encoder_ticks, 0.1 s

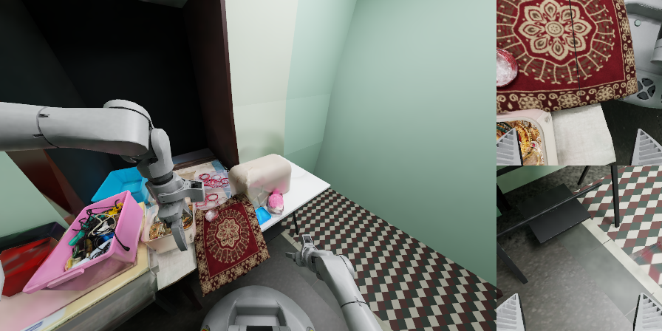R joints -67 0 0 -101 -1 -55 0, 429 -236 -200, 48 -2 -88, 0 -100 2, 119. L joints -77 74 127 -145 -54 78 -39, 335 259 185, 1 0 -100, -97 -25 -1, 118. Base. Camera 49 26 650, 83 2 -55, 1 -100 -2
1286,2047,2047,896,2039,1418,2043,119,1173,2886,3498,393,1432,2940,1603,118,0,0,2048

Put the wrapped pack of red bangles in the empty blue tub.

1286,2047,2047,896,2039,1418,2043,119,1173,2886,3498,393,1433,2940,1603,119,10,3,2038
